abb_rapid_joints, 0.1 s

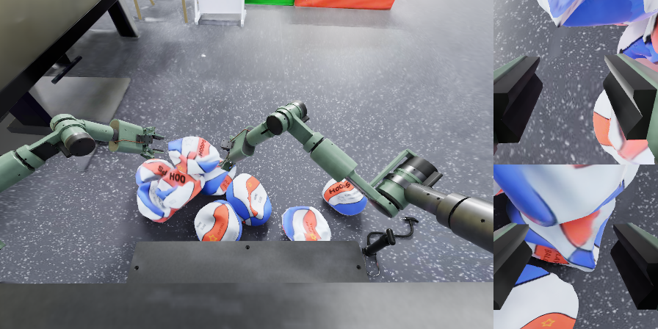R joints 146 -97 -116 -56 34 68 -37, 639 83 241, 32 47 -82, 94 -23 24, 54. L joints 61 63 -57 -91 -39 56 50, 690 331 250, 49 -37 -79, -85 0 -52, 41. Torso joints 60. Base. Camera 107 2 927, 59 0 -81, 0 -100 0
T_ROB_R: MoveAbsJ [146.1,-97.5,-116.4,-55.9,34.2,67.7,-37.2], vmax, fine, tool0;
T_ROB_R: g_MoveTo 54.2;
T_ROB_L: MoveAbsJ [61.5,62.9,-57.2,-90.6,-39.4,56.4,49.9], vmax, fine, tool0;
T_ROB_L: g_MoveTo 40.7;
Set_torso [60.4];
Set_base [0.0,0.0,0.0];

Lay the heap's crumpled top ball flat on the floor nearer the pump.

T_ROB_R: MoveAbsJ [145.1,-98.0,-117.1,-53.3,33.8,64.2,-38.1], vmax, fine, tool0;
T_ROB_R: g_MoveTo 54.0;
T_ROB_L: MoveAbsJ [62.1,63.8,-56.8,-88.3,-39.4,54.2,50.9], vmax, fine, tool0;
T_ROB_L: g_MoveTo 42.4;
Set_base [-0.2,0.0,0.0];
